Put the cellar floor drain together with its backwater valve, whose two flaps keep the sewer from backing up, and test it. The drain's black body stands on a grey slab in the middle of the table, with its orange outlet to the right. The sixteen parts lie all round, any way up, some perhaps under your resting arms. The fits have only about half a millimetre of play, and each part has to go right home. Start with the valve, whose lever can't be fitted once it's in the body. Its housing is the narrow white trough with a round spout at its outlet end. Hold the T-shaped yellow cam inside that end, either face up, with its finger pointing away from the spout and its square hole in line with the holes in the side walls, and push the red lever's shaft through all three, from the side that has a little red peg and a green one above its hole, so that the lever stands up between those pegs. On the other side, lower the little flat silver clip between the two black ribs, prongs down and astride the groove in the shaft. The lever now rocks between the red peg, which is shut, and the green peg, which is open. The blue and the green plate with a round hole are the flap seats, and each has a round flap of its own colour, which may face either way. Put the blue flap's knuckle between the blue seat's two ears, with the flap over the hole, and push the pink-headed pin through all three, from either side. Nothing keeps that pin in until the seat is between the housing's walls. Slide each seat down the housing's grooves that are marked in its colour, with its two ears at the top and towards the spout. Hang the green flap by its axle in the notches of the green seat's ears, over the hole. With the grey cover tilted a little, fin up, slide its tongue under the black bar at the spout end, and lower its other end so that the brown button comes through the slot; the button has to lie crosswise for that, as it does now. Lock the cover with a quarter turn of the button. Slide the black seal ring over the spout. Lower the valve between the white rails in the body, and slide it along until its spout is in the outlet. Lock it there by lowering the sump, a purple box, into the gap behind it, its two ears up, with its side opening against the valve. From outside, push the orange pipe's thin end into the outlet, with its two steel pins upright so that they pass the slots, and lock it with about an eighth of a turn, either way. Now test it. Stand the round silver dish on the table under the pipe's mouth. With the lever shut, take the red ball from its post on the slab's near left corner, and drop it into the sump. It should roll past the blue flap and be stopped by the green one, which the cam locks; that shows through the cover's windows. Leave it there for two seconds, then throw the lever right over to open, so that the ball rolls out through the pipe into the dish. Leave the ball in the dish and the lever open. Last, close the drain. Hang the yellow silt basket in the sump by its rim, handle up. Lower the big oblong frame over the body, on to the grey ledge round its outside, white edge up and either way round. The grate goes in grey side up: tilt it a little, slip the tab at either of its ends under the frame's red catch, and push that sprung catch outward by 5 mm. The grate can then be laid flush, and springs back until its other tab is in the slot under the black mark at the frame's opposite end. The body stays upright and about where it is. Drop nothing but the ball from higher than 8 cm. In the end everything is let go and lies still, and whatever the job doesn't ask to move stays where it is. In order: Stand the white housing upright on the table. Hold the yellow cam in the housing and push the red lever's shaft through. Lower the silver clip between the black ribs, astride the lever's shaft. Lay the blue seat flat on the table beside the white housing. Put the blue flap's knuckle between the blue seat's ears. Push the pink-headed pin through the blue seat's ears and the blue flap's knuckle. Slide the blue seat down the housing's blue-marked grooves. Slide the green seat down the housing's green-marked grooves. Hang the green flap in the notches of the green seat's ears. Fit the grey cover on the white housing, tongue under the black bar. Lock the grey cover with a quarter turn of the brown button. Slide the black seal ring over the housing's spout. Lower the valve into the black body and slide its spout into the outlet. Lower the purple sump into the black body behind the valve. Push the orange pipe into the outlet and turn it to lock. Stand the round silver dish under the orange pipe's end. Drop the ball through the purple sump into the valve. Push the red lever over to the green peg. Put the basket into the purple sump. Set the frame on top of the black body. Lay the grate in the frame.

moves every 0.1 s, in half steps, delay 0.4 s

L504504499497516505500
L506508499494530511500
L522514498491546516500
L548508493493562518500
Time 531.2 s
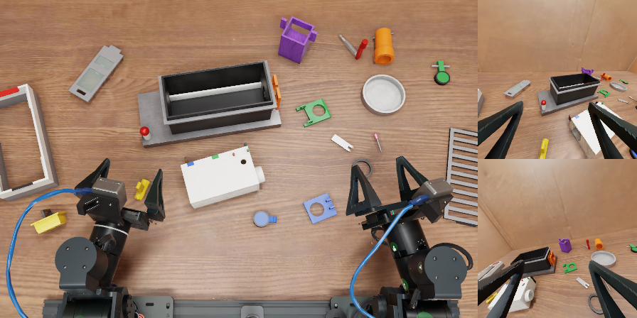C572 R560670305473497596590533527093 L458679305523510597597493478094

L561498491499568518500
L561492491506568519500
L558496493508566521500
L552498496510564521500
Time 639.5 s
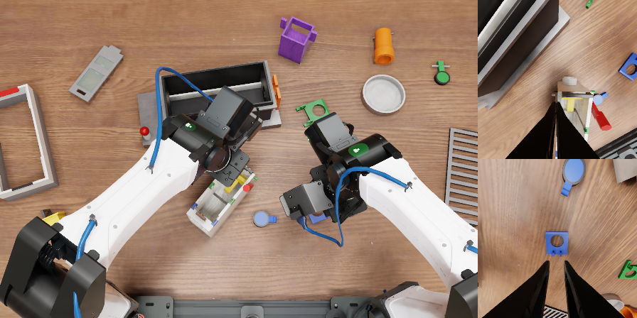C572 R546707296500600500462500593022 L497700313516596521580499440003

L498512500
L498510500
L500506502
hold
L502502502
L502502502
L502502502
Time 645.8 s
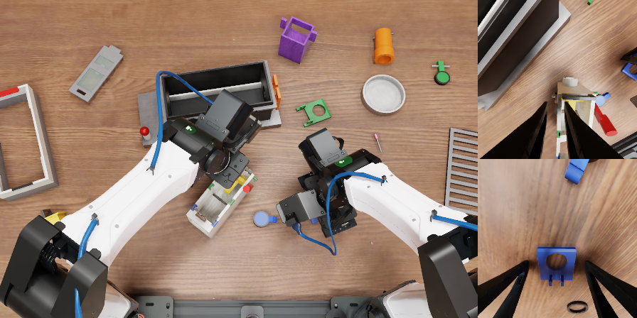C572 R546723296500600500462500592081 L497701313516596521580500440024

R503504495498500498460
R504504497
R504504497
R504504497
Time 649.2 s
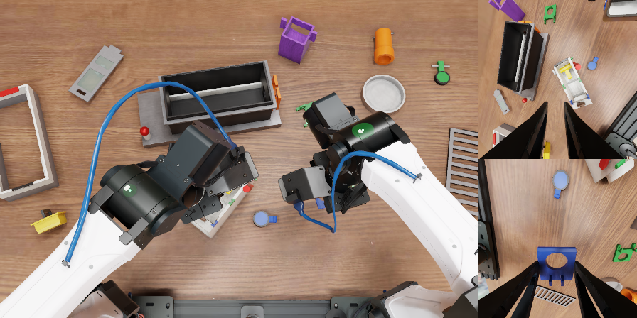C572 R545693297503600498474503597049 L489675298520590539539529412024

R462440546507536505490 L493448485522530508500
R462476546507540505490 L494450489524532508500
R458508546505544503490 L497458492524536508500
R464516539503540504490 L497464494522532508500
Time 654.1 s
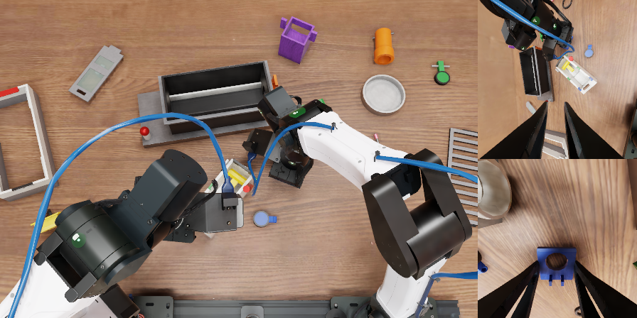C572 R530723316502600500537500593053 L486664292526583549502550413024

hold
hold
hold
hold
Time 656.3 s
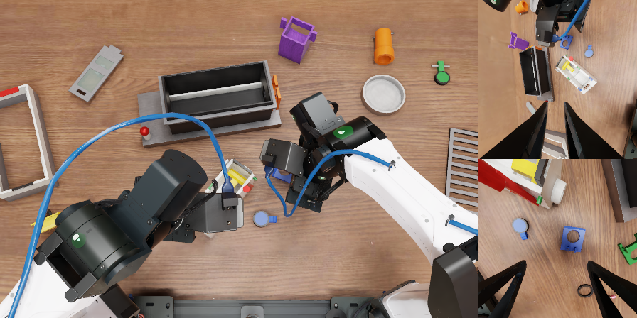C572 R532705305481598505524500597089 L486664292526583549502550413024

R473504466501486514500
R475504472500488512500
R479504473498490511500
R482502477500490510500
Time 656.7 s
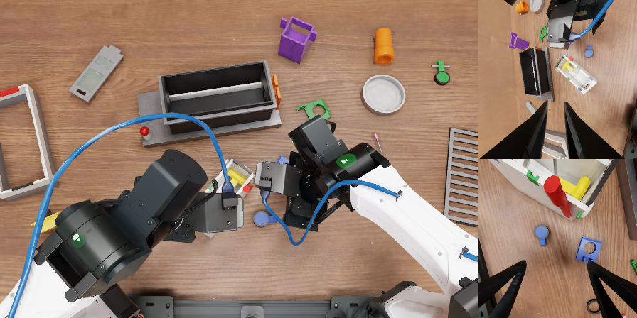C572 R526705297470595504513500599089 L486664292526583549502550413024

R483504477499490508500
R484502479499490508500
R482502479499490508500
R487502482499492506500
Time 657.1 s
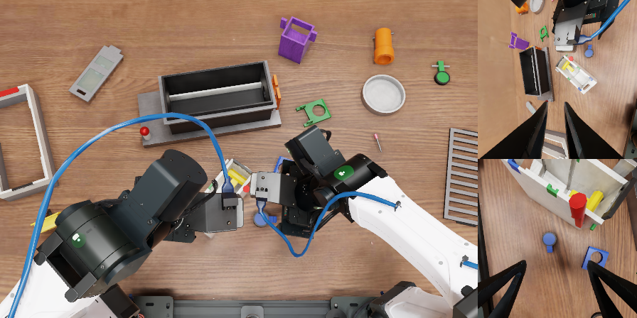C572 R523706293465593503507500600089 L486664292526583549502550413024

R491500485499496504500
R496498491
R497498492
R497498492
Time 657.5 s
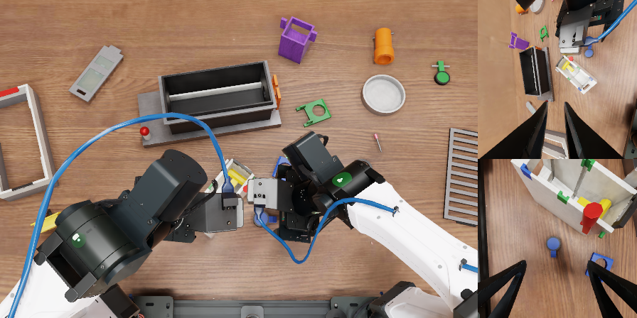C572 R521707291461592502503500600089 L486664292526583549502550413024

R497498492
R497498494
R499500496
hold
hold
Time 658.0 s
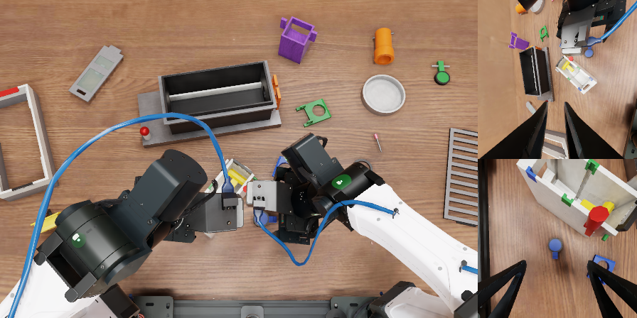C572 R520707291460592501502500600089 L486664292526583549502550413024

hold
hold
R492516499500500500478
R486534499500500500478
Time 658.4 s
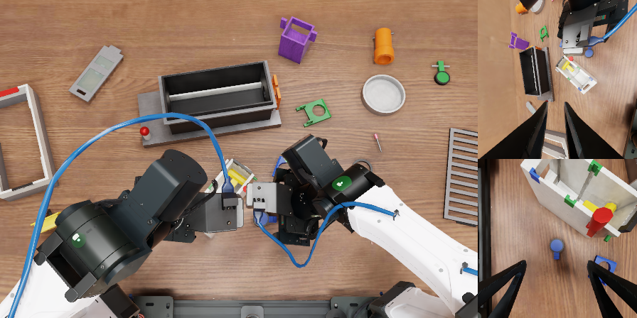C572 R520707290460591501502500600089 L486664292526583549502550413024

R485550495498500498489
R490560492493502495500
R499546492493504493500
R499540494493504493500
R496536499495504495500
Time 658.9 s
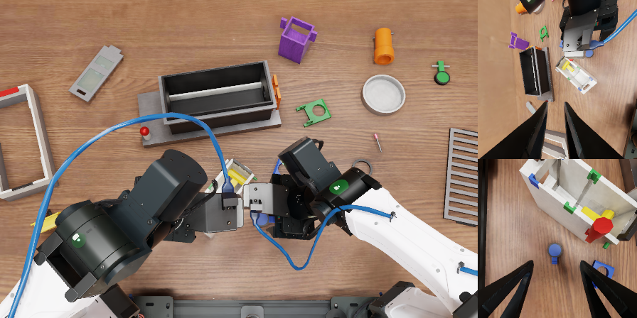C572 R517709291457590503500497600068 L486664292526583549502550413024

R500534500495504495500
R504534497495504493500
R502530500497504494500
R500530498497504494500
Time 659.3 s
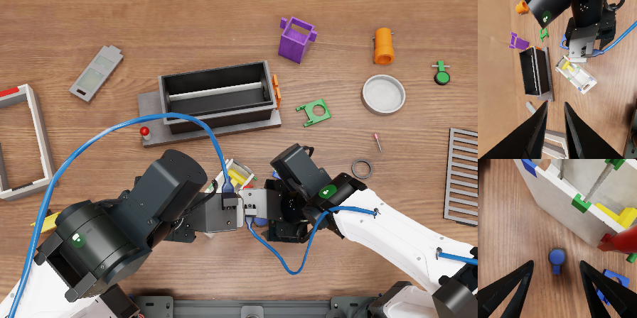C572 R515714290457590502500498600067 L486664292526583549502550413024

R502530498497504492500
R502530500497504492500
R504532501497504492500
R506526501497504492500
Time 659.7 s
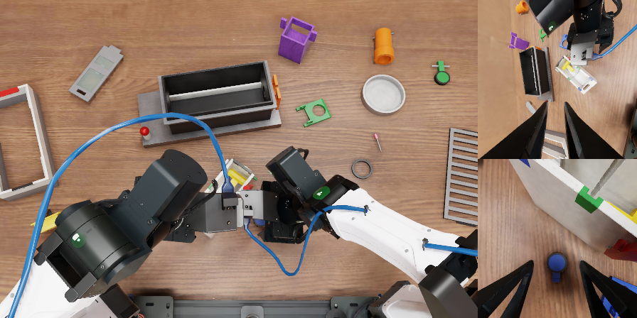C572 R514718290457590501500498600067 L486664292526583549502550413024

R508522501497504492500
R508516501497504492500
R508516501499504494500
R508514501499504494500
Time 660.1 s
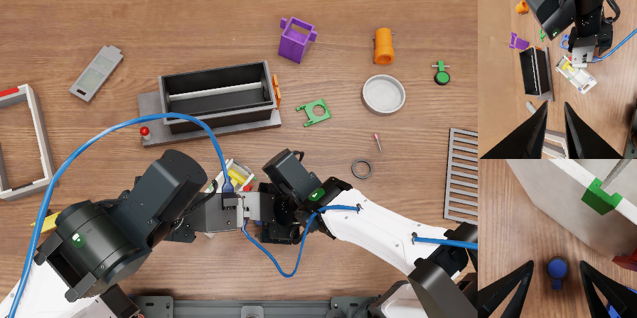C572 R513720289457590501500499600067 L486664292526583549502550413024

R508514501499502492500
R507512503499502494500
R505506503
hold
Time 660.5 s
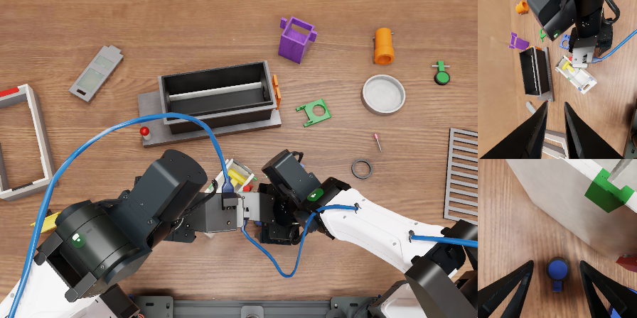C572 R513721289457590501500499600067 L486664292526583549502550413024

R503502504500500498460
R502502502500500498460
R501502504500500498460
R500500502500500498467
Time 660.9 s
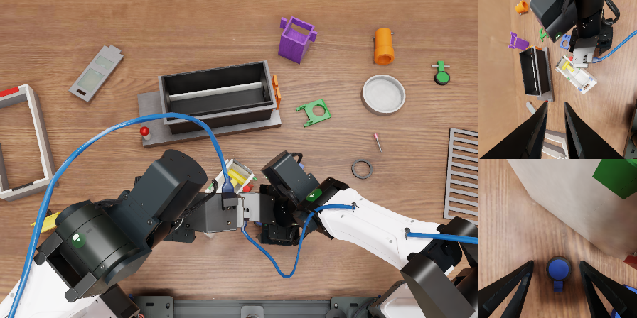C572 R513722289459591500501500600067 L486664292526583549502550413024

R501500504500500500468
R500500502500500500468
hold
hold
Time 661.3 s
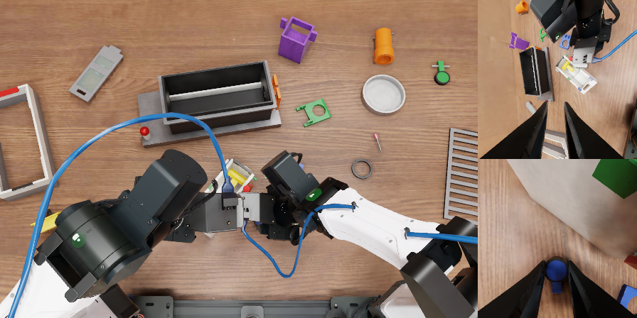C572 R513722289459591500501500600033 L486664292526583549502550413024

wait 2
R503478514505504503490
R505454526509506506490
R511430539508508509490
R513410550508512511490
R511414573503518514490
R515428583495520515490
R514448575490518514490
R513470569488516514490
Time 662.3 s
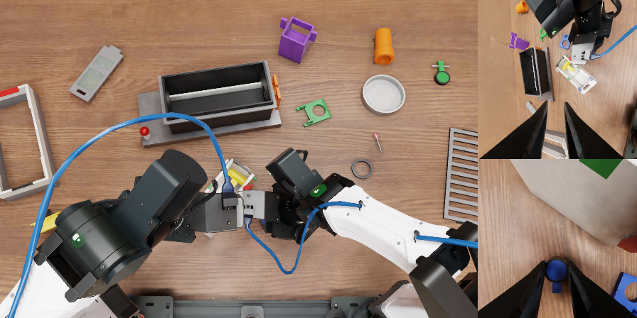C572 R516721289462593499504503600033 L486664292526583549502550413024

R512482563488516514490
R512486563490514514490
R505484552494510513490
R499490541495510515490
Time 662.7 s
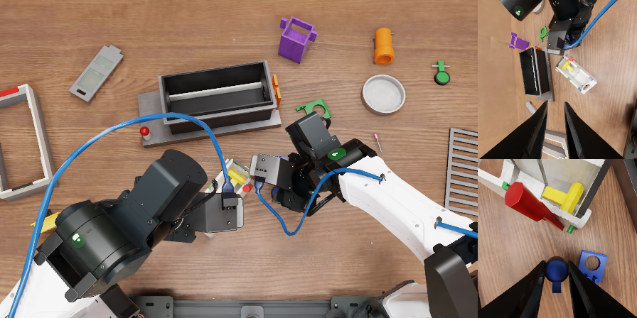C572 R522711302462592500518508598033 L486664292526583549502550413024

R496494531495510515490
R496498525494510513490
R494496523496510513490
R492492524498512513490
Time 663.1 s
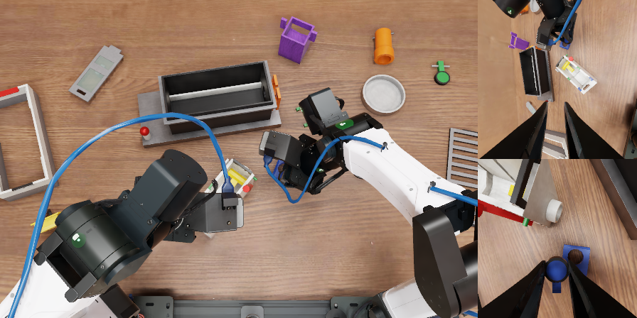C572 R526712310461592497527515595033 L486664292526583549502550413024

R493492526498512513490
R493492528498512513490
R493492530498512513490
R491488526500508512490
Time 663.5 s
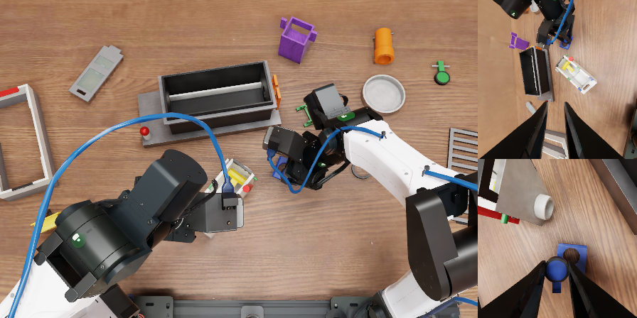C572 R527716312460591494532521593033 L486664292526583549502550413024

R490482522504506511490
R488480521504504511490
R489478518506504511490
R489478518506504511490
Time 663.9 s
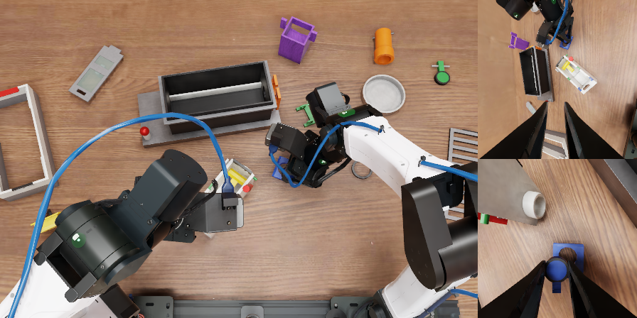C572 R528718313459591492536524590033 L486664292526583549502550413024

R489480518506502511490
R490480514504502509490
R492484512503502508490
R495488505
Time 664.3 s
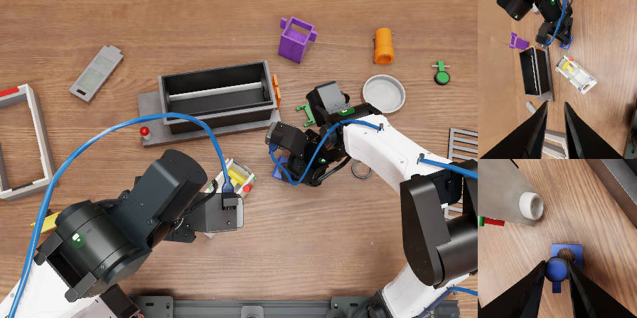C572 R528718314459591492537525590033 L486664292526583549502550413024

R498492502
R500494502
R500494502
R500494502
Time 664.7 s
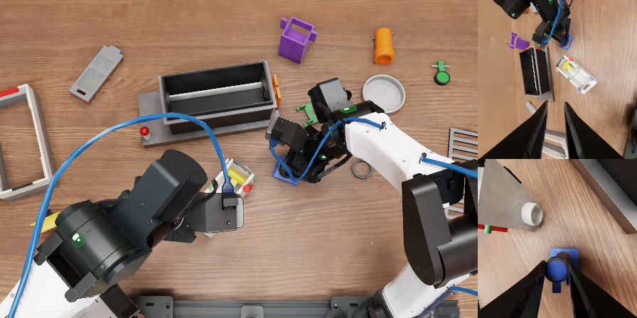C572 R527716316455589493537525589033 L486664292526583549502550413024

R500496502
hold
hold
hold
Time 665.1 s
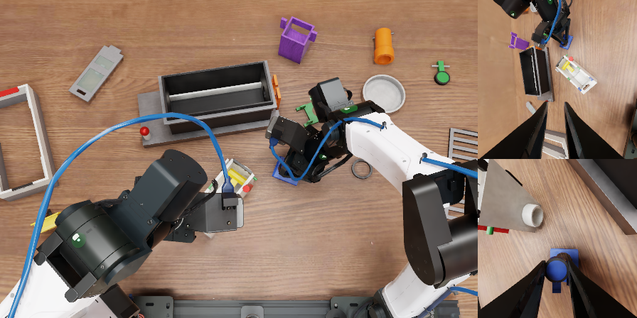C572 R527716316454589494537526589033 L486664292526583549502550413024

hold
R500506500501498496490
R496512501501498494490
R496514501499498494490
R498516498499498494490
R498520498497498494490
R497524496497498494490
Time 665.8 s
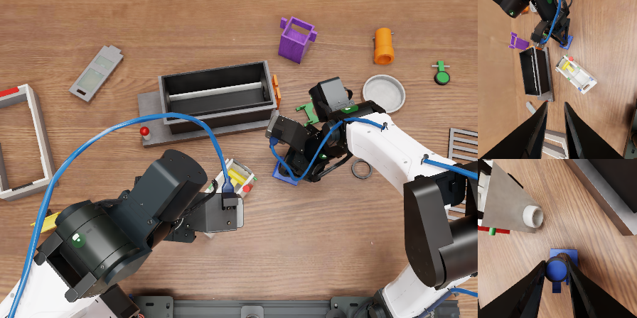C572 R527716316454589495537525590033 L486664292526583549502550413024

R497528494497498494490
R499532492495498493490
R499536486493498493490
R499536484491496494490
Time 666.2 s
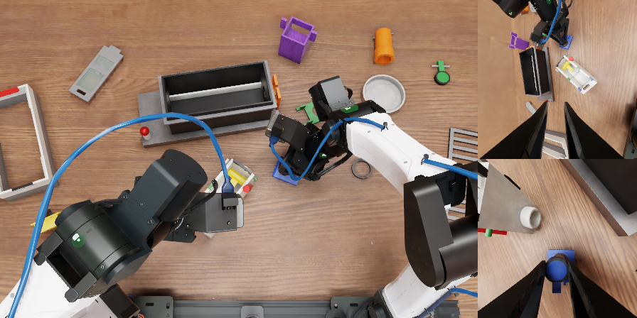C572 R527716317454589496537523590033 L486664292526583549502550413024

R501534482491496494490
R500532480491496494490
R500530480491496494490
R500530480491496494490
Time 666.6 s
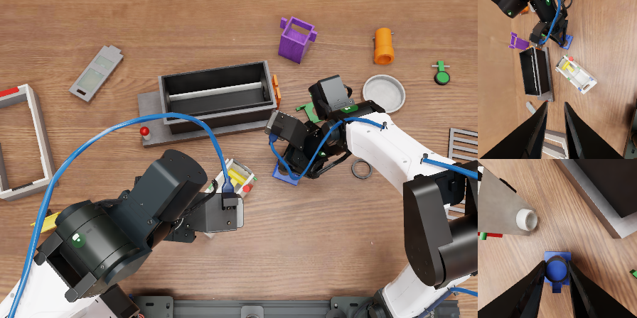C572 R526716319454589498538521590033 L486664292526583549502550413024

R501530482491496494490
R501524484493496495490
R501516486495498497490
R500500500500500500490
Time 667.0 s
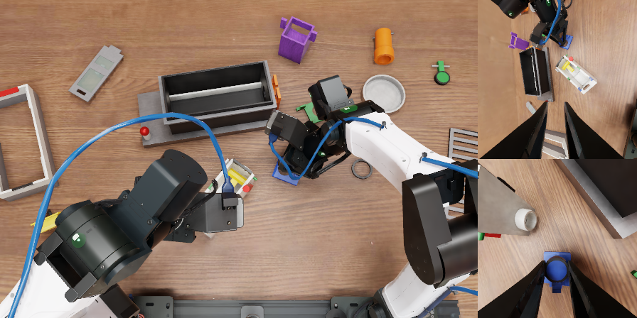C572 R526717319454589498538522590033 L486664292526583549502550413024

hold
R500498500
hold
R502500502
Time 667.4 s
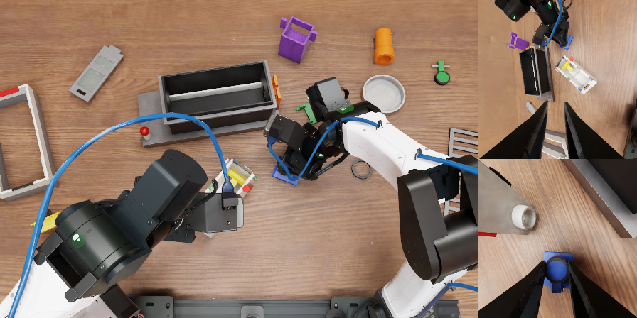C572 R526718318455589496538523590033 L486664292526583549502550413024

R505502503
R507504503498500498490
R509506504
R509506506496498499490
R509508506
R509508506
R509508506
R509508506
R509508506
R509508506
R509508502
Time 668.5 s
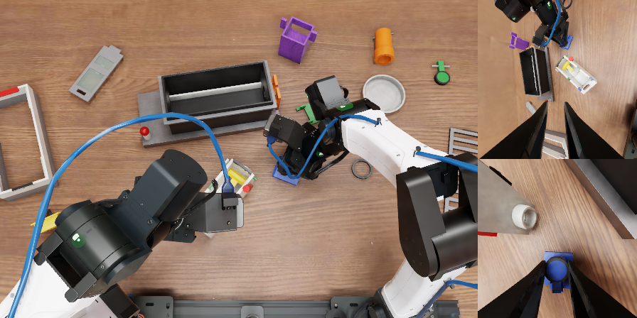C572 R526718318455589494537524590033 L486664292526583549502550413024

R511508502
R511508502
R508510501507500493490
R506510499516500489490
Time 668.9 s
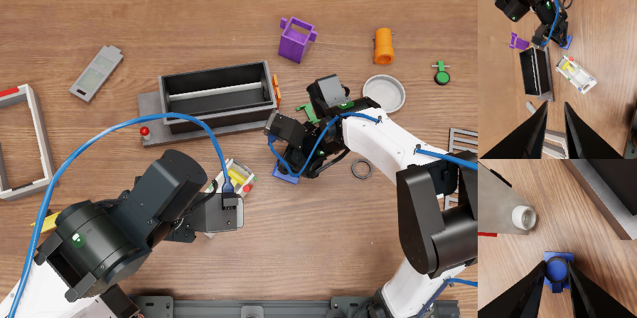C572 R526718319454589494536525590033 L486664292526583549502550413024

R506512497524500487490
R507514484523502483490
R507516480523502482490
R506516479521502482490
R508516478512504486490
R510516478502504487490
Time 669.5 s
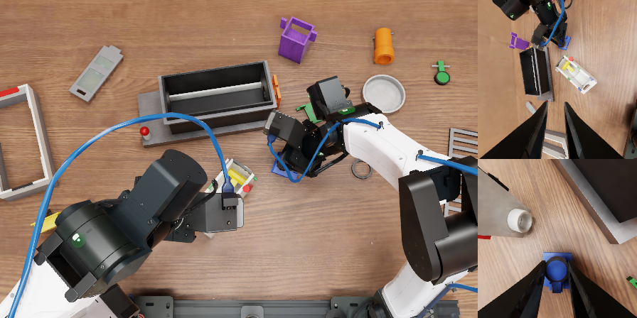C572 R526718321454589501535517592033 L486664292526583549502550413024

R510516478498504490490
R510514478497504492490
R508514476495504495490
R508514478495504495490
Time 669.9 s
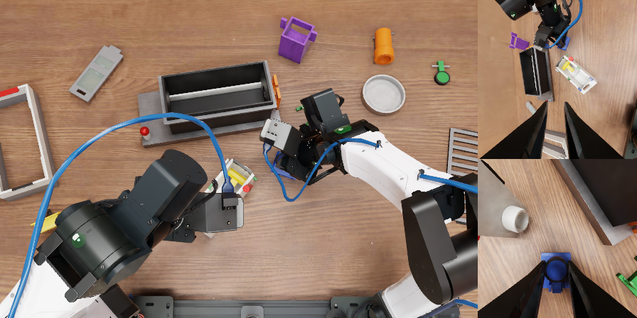C572 R525718321459590515535501594033 L486664292526583549502550413024

R508514478495502495490
R508514478495502495490
R508514478495502495490
R508508478486500499490
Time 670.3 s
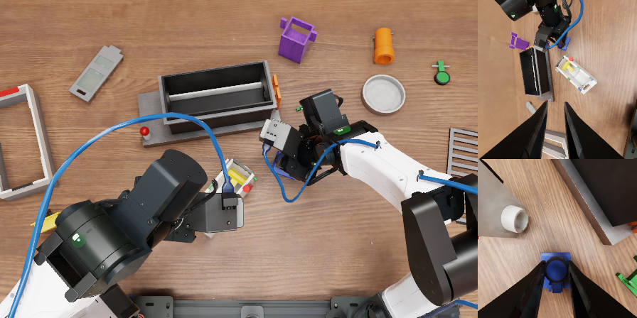C572 R525718321460590515536500593033 L486664292526583549502550413024

R506502479476500502490
R503496485470498505490
R496488499474498511490
R488476510477496518490
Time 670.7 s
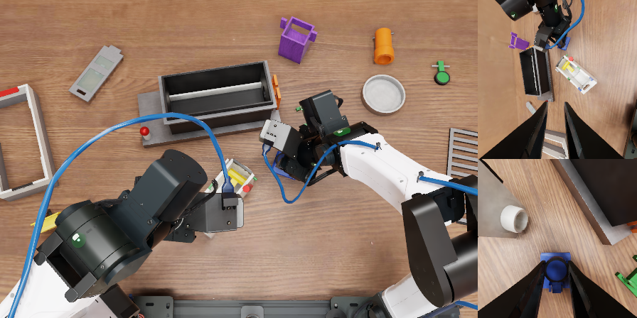C572 R525718321460590516536500593033 L486664292526583549502550413024

R483466517482496522490
R481468520489496520490
R483472517499496516490
R484476515502498512490
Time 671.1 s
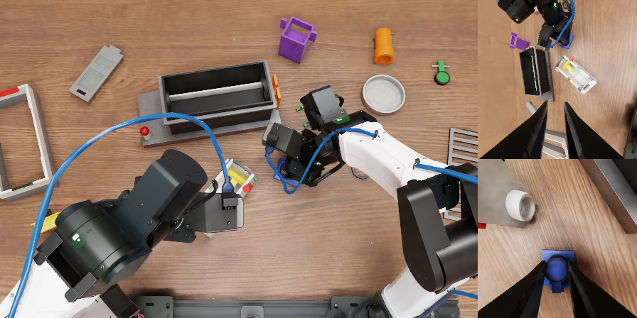C572 R528720316462593499536516592033 L486664292526583549502550413024

R488480512502498510490
R490480514504500509490
R490482512504500509490
R494484509503500508490
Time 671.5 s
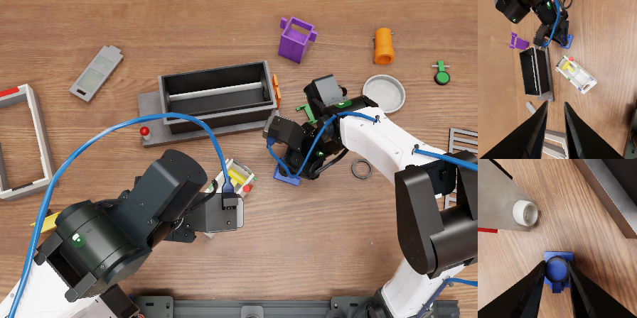C572 R527718317458590492535524591033 L486664292526583549502550413024

R495488507
R497490505
R498494502
R500494502
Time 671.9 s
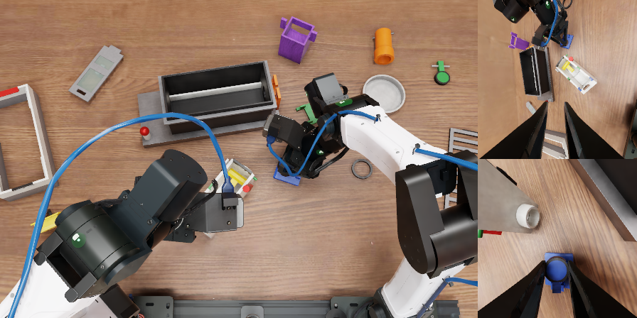C572 R526717318455589492534525591033 L486664292526583549502550413024

R500494502
R500496502
R500496502
R500496502
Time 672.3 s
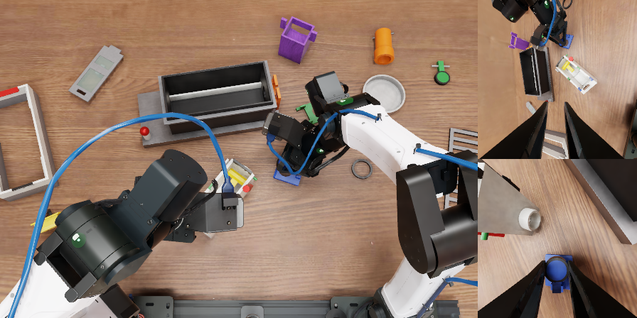C572 R525717318454588492533526591033 L486664292526583549502550413024

R500496502
R500496502
R500496502
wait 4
R501502496500498498490
R504504489
R504504487500496498490
R505508483499496496490
R508516476499494494490
R508522476497496494490
R508526476497496494490
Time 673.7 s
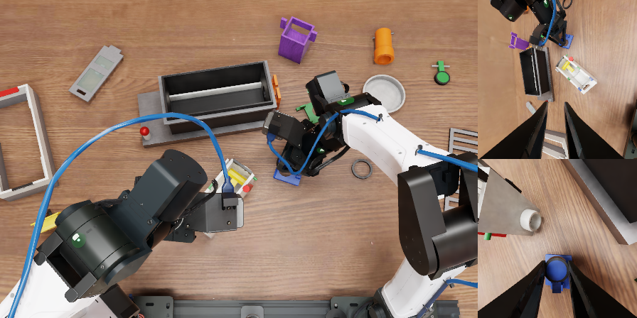C572 R525716319453588493533525591033 L486664292526583549502550413024

R504528479497498494490
R505528481495498497490
R505528481495498497490
R502530479493498497490
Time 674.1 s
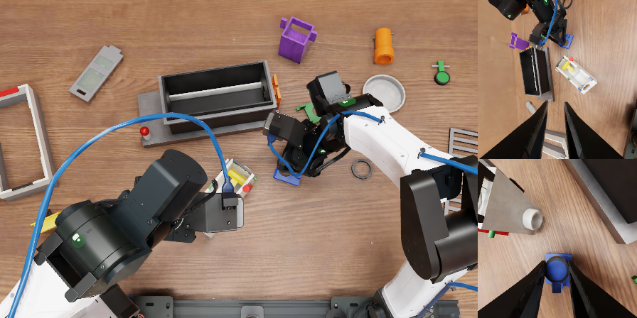C572 R526715318454588494531523592033 L486664292526583549502550413024

R504530477493498495490
R504528477493498495490
R504528477493498495490
R504528477493498495490
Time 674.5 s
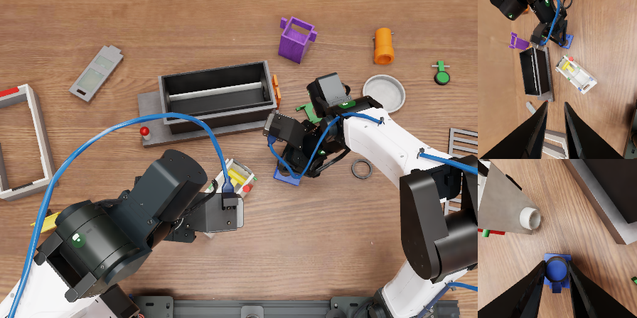C572 R526716318454589495531522592033 L486664292526583549502550413024

R504528477493498495490
R504526477491498496490
R503522483493498495490
R502516489495498497490
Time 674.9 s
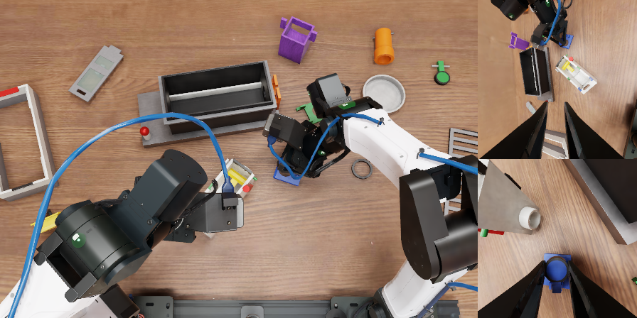C572 R526716318454589495531521593033 L486664292526583549502550413024

R502516489
R501512492
R499506496
R500500500500500500490
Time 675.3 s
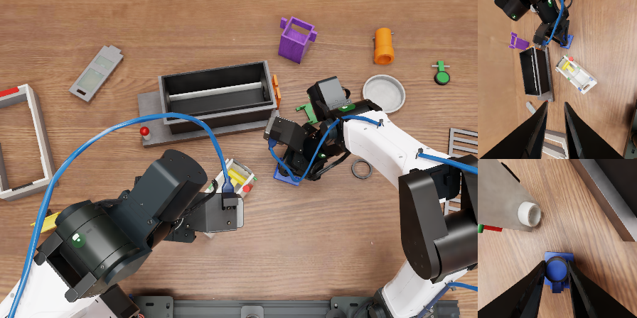C572 R527718317455589494532522592033 L486664292526583549502550413024

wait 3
R501500504
R503500506
R504502509
R506502511498500500490
R507502515
R505502517
R505502517
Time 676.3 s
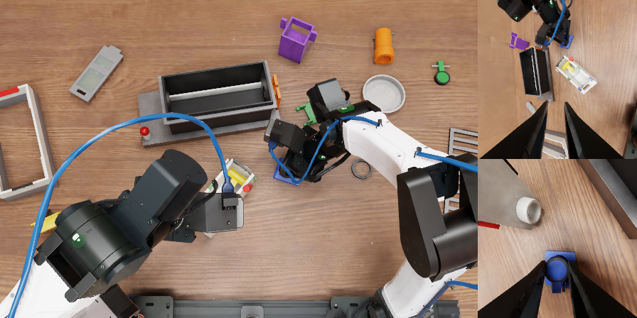C572 R527719316455589493531523592033 L486664292526583549502550413024

R505502515
R507502515
R505498515
R505498515
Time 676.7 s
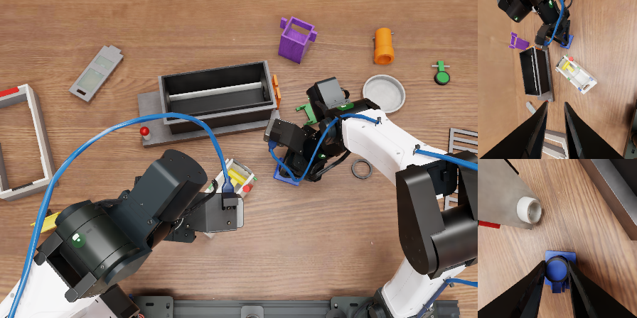C572 R527719316455589491530524592033 L486664292526583549502550413024

R506498511
R505498507
R503498506
R503498506
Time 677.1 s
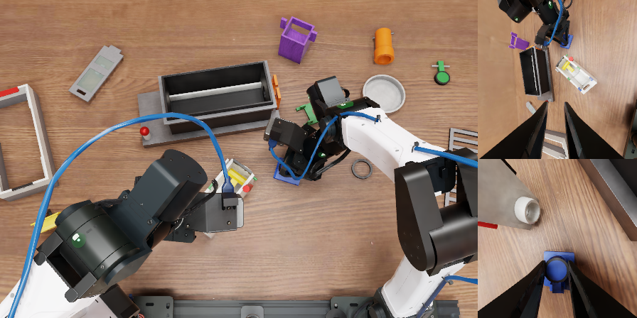C572 R527719317455589491530525592033 L486664292526583549502550413024

R503498504
R503498504
hold
hold
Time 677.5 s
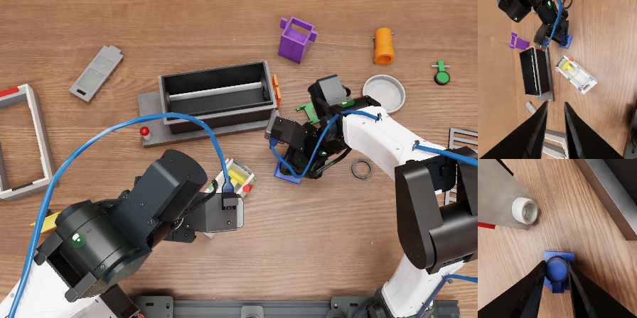C572 R527719318455589491530525592033 L486664292526583549502550413024

hold
hold
R498500500508500499490
R498500500517500495490
